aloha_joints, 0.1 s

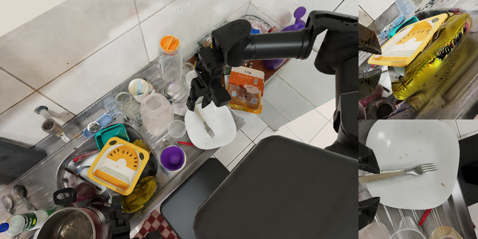R joints -59 -64 75 -104 15 -32 71, 345 -214 205, -12 21 -97, 34 93 15, 42. L joints 32 82 -44 -136 -84 49 -22, 294 272 174, 77 -15 -62, -36 71 -61, 27. Camera 175 43 925, 24 -22 -95, -67 -75 0
[0.560, 1.430, -0.775, -2.372, -1.474, 0.849, -0.388, 0.29, -1.024, -1.113, 1.308, -1.823, 0.270, -0.565, 1.239, 0.44]

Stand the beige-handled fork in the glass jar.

[0.560, 1.430, -0.775, -2.372, -1.474, 0.849, -0.388, 0.29, -1.090, -1.017, 1.340, -1.769, 0.330, -0.629, 1.375, 0.38]
